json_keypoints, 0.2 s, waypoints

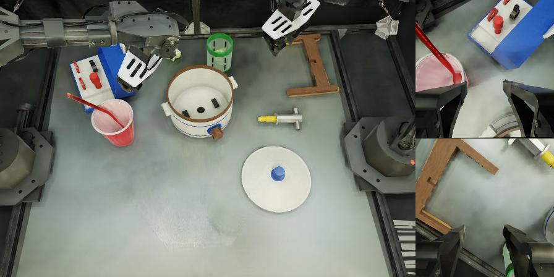R 254 -216 138, 11 3 -99, -65 76 -5, 49. L 152 152 149, 15 51 -85, 91 -41 -9, 45. Camera -317 -14 778, 44 -1 -90, -3 -100 0
{"right": {"points": [240.3, -220.0, 257.2, 276.3, -242.8, 139.8, 231.4, -190.2, 136.2]}, "left": {"points": [133.8, 90.8, 250.2, 181.1, 138.9, 145.8, 122.1, 165.5, 151.5]}}

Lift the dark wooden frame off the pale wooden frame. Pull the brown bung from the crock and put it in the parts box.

{"right": {"points": [237.1, -245.3, 244.3, 273.2, -270.7, 127.4, 234.9, -212.8, 123.7]}, "left": {"points": [107.7, 64.8, 252.0, 160.3, 106.0, 147.2, 105.5, 139.3, 152.5]}}
